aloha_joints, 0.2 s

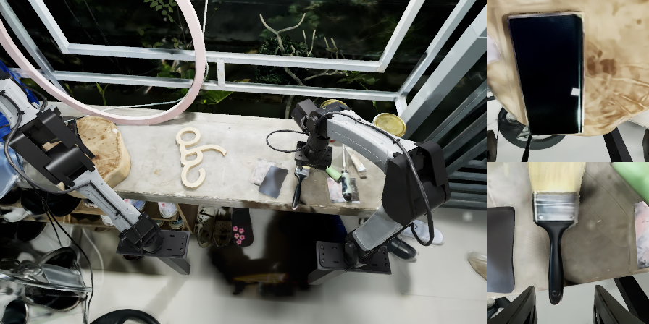R joints 31 93 69 -67 1 40, 243 -161 107, 0 -3 -100, -17 -99 3, 40. L joints 53 113 108 -86 1 26, 225 588 167, 0 -4 -100, 44 -90 4, 98. Camera -182 16 845, 50 3 -86, 7 -100 0
[0.923, 1.971, 1.878, -1.505, 0.025, 0.461, 1.00, 0.532, 1.624, 1.209, -1.169, 0.022, 0.701, 0.41]

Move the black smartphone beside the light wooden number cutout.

[0.933, 1.998, 1.932, -1.517, 0.002, 0.463, 1.00, 0.545, 1.646, 1.207, -1.153, -0.002, 0.757, 0.40]
